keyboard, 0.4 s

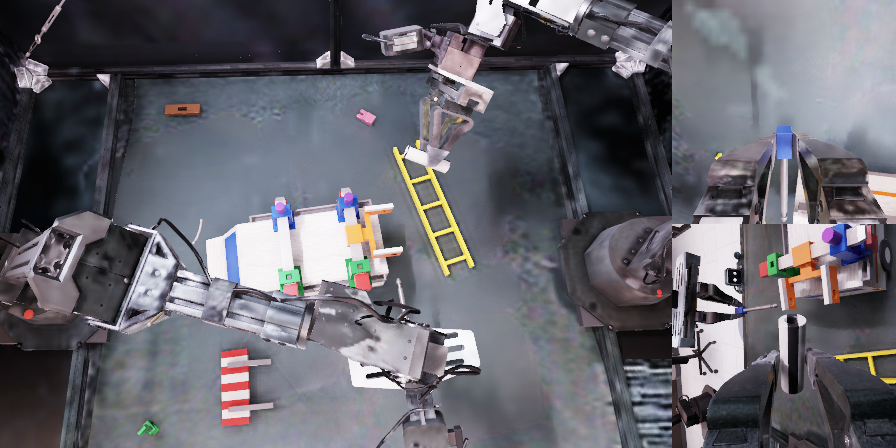R 131 580 304, -37 64 -68, -6 71 70, 17. L 113 692 57, 16 99 4, -97 17 -15, 12. Camera 822, 1 94 34, 100 -1 0

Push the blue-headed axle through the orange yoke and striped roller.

R> x17 L> a1 r3 w8 x12
